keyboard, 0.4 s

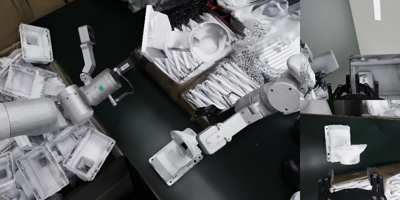R 136 705 252, -46 89 0, -60 -31 74, 70. L 23 594 427, 81 -36 46, -17 -90 -40, 10. Camera 882, 0 90 43, 100 0 0

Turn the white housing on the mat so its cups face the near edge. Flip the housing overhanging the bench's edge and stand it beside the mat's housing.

R> d18 r33 w22 i1 e6 j11 L> x10
